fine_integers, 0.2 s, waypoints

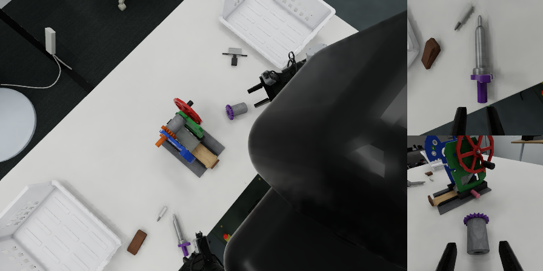R 232 -269 88, 42 83 -36, 87 -49 -11, 54. L 34 309 70, 54 22 -81, -46 -73 -50, 25. Camera 170 86 932, 13 -14 -98, -75 -66 0
23208,-26882,8847,-19040,-10216,-12209,5444,3362,30875,7001,-25213,8498,-6388,2457

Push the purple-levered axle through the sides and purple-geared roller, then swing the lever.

23236,-26847,8896,-18997,-10383,-12209,5537,2448,30278,6762,-25269,8399,-6365,2440
